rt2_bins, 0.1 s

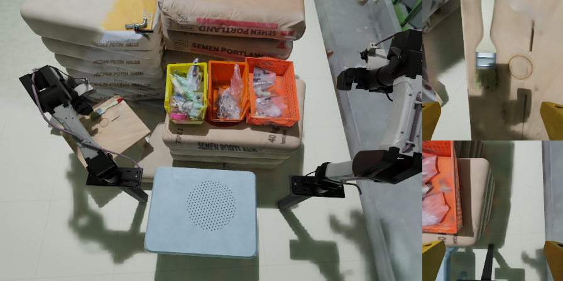R 273 -442 295, 45 3 -89, 1 -100 -3, 94. L 369 648 -86, 12 -18 -98, -72 -69 4, 94. Camera -237 22 954, 40 0 -92, 5 -100 2

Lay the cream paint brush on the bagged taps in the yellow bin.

0 128 128 128 128 128 128 0 128 128 128 128 128 127 0
